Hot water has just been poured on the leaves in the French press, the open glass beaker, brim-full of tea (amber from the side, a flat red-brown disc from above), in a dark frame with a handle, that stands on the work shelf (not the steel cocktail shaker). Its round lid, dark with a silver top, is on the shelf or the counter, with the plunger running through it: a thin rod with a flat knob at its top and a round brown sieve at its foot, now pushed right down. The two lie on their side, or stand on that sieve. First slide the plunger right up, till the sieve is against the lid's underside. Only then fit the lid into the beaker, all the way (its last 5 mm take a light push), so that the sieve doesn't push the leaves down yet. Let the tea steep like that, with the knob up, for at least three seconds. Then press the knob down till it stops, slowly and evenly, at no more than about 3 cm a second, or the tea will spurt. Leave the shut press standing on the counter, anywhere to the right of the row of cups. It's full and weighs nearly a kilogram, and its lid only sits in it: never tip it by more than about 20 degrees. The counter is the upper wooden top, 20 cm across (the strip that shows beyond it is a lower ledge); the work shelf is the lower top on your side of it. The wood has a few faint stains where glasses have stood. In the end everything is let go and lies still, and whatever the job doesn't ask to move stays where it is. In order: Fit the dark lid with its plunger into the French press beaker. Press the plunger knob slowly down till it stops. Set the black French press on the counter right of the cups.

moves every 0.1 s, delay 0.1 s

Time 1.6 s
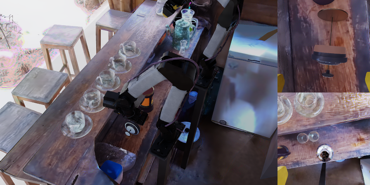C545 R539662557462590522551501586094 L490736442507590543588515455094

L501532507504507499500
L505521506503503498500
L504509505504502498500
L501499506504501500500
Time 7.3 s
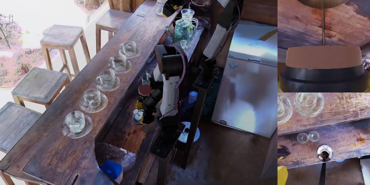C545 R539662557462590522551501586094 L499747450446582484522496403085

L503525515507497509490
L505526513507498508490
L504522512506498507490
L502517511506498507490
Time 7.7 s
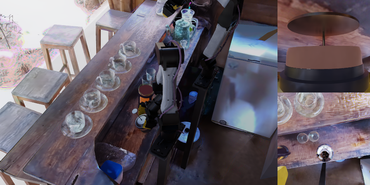C545 R539662557462590522551501586094 L502757450444581483523495403085

L501513509504499506490
L501511507502500506490
L499506506502500505490
L500506506503499503490
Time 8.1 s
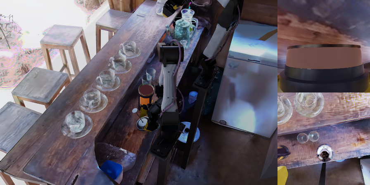C545 R539662557462590522551501586094 L503761451439578483521495402085

L500505505504498501490
L501505505504498500490
L501505505504499500490
L501505505504499500490
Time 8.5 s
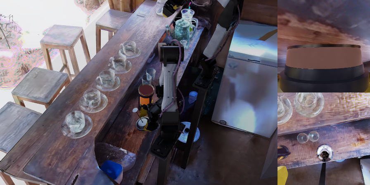C545 R539662557462590522551501586094 L503761451438576482521495402085

L501505505504499500490
L502505505504499499490
L498489499500499501490
L495472493495500502490
L494447492494500503490
L492424491492501506490
L493413496493503508490
L494411498493503509490
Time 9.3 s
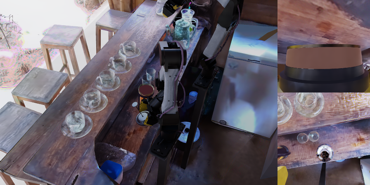C545 R539662557462590522551501586094 L503748453440578483522496403085

L495421505492504511490
L496429512493503512490
L498442529494503513490
L498449543496503513490
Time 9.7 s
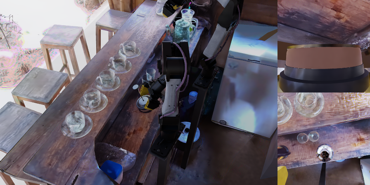C545 R539662557462590522551501586094 L504726460438577485520497402085

L499462558496504513490
L499470566497504514490
L499481558498504513490
L499487549500504512490
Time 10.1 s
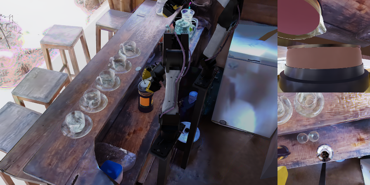C545 R539662557462590522551501586094 L506719482434574486517497402085

L496488525499503511490
L494487510499502510490
L493485500499502510490
L494485499499502509490
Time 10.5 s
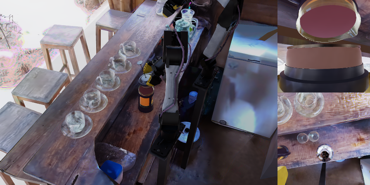C545 R539662557462590522551501586094 L507720491432573487516497401085

L494485500500502509490
L494485501500502509490
L495487501500502508490
L495489502501501506490
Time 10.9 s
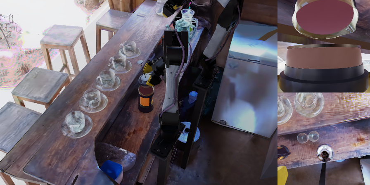C545 R539662557462590522551501586094 L507718491430570487515496401085

L496492502501501504490
L497495502
L499497501
hold
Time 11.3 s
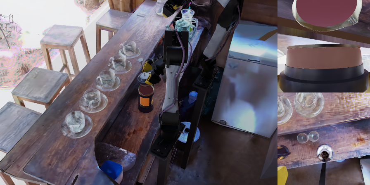C545 R539662557462590522551501586094 L506716491427567488514497401085

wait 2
L502509502503499499490
L504519503505499498490
L505526501504499498490
L505532497502499498490
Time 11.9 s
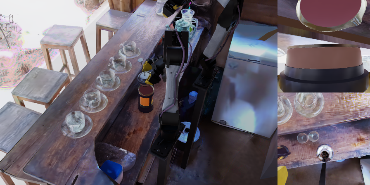C545 R539662557462590522551501586094 L506717492426567489514500401085

L502529494499499498490
L500528493497499498490
L500523494497499498490
L500519495498499498490
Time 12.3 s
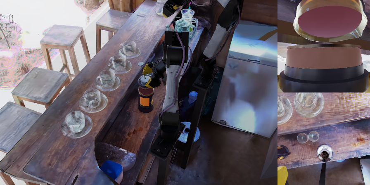C545 R539662557462590522551501586094 L506722491426567490514501401085

L501516495
L501515495498499498490
L501514495497500498490
L501513495497499498490
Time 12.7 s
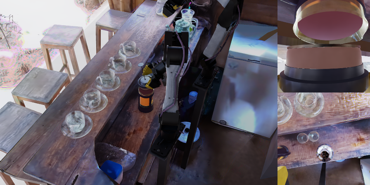C545 R539662557462590522551501586094 L506723491426567490514501401085

L501512495497500498490
L501509497
L501505498
hold
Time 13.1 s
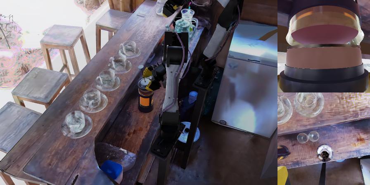C545 R539662557462590522551501586094 L506726490427567489515499401085

hold
hold
L499503500500500500490
L498505501501500501490
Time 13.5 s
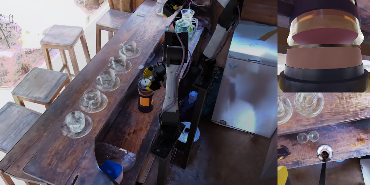C545 R539662557462590522551501586094 L507726490428568489515499401085

L498506501500500503490
L498505499500500505490
L498504500500499508490
L497502501501499512490
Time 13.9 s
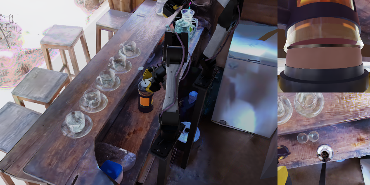C545 R539662557462590522551501586094 L506728489427567488515498401085

L498501500501499514490
L500498501500500516490
L501497501500500516490
L501498501499500515490
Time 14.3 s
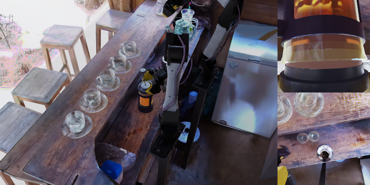C545 R539662557462590522551501586094 L506731489420559487515498401085

L501500502500500512490
L502502502501500508490
L502504502501500505490
L503506503
